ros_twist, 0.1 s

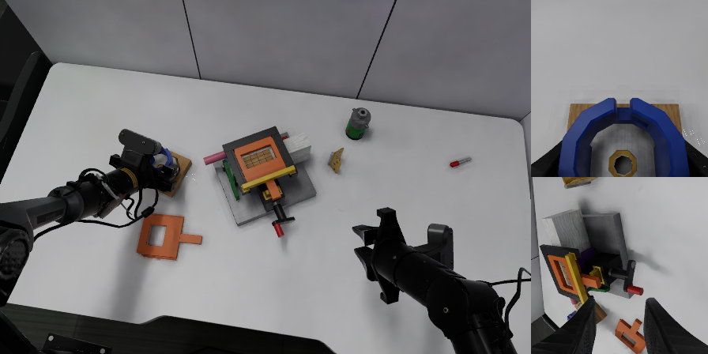R 284 -178 216, 48 39 -79, -77 -24 -59, 31. L 430 247 51, 65 -16 -74, -26 -97 -3, 62. Camera 101 -46 870, 38 6 -92, 16 -99 0

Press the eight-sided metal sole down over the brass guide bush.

right_twist: {linear: {x: 0.000, y: 0.000, z: 0.000}, angular: {x: 0.00, y: 0.00, z: 0.00}}
right_gripper: {position: 0.031}
left_twist: {linear: {x: 0.000, y: 0.000, z: 0.000}, angular: {x: -0.09, y: -0.03, z: -0.01}}
left_gripper: {position: 0.020}
